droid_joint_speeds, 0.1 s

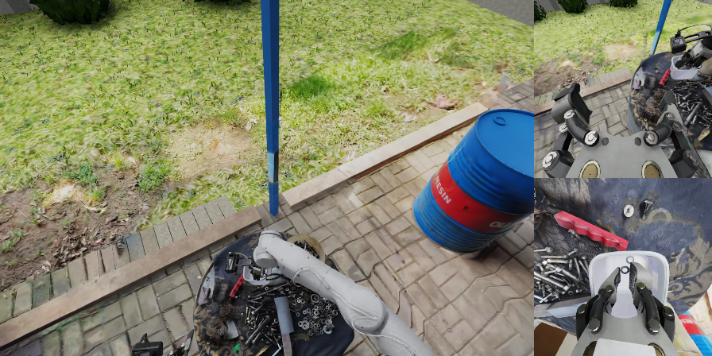R joints 6 -101 -17 -23 9 -28 67, 575 31 44, 11 21 -97, 88 -47 0, 14. L joints 83 -83 -122 -127 50 -32 -63, 456 338 194, 92 -27 -28, -29 -96 0, 121. Camera 222 125 1115, 56 -23 -79, -38 -93 0

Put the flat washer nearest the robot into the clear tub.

[-0.01, 0.03, -0.01, -0.01, 0.00, 0.02, 0.02, 0.90, 0.00, 0.00, 0.00, 0.00, 0.00, 0.00, 0.00, 0.00]
